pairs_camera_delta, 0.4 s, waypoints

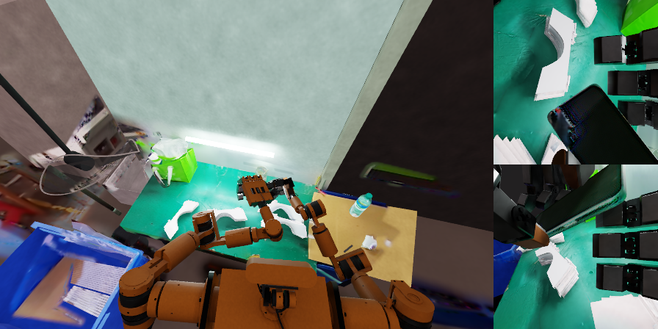R 101 141 1229, -97 21 -12, -1 -54 -84, 34, tips -134 -55 129, -134 -95 127, -111 -122 126, -89 -148 113. L 49 190 1199, -10 73 67, -91 -34 24, 36, tips -134 49 137, -153 122 115, -116 136 112, -77 148 112. Camera 1258, 1 -63 -78

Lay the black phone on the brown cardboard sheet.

R: position x=+6 y=+0 z=+6 rotation rx=+6.4 ry=-3.0 rz=-2.9 grip=-34 thumb thumb_x=-2 thumb_y=-4 thumb_z=-5 index index_x=+14 index_y=+13 index_z=-9 middle middle_x=+41 middle_y=+42 middle_z=-33 ring ring_x=+39 ring_y=+42 ring_z=-31 | L: position x=+2 y=-2 z=-2 rotation rx=+0.4 ry=+0.2 rz=+0.0 grip=-2 thumb thumb_x=+1 thumb_y=+0 thumb_z=+0 index index_x=+0 index_y=+0 index_z=-1 middle middle_x=+0 middle_y=+0 middle_z=+0 ring ring_x=+1 ring_y=-1 ring_z=+0
